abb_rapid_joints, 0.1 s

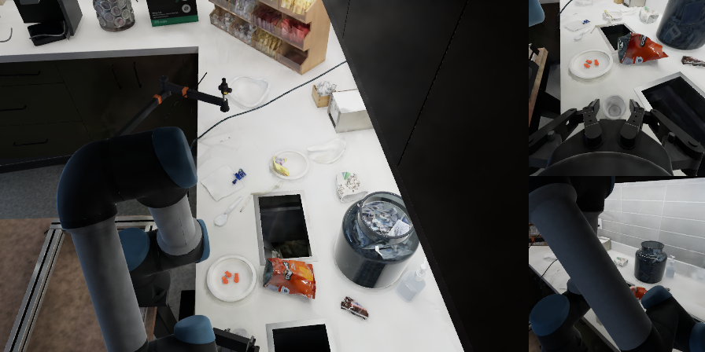R joints -256 -81 132 -102 -67 -154, 283 -183 51, 23 66 -72, 94 -33 0, 60. Camera 327 -510 1128, 4 64 -77, 100 -4 1
MoveAbsJ [-255.6,-80.7,132.1,-102.5,-67.3,-154.4], vmax, fine, tool0;
g_MoveTo 60.0;

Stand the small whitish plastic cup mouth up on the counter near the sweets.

MoveAbsJ [-255.8,-81.7,130.9,-100.3,-67.4,-154.6], vmax, fine, tool0;
g_MoveTo 84.8;
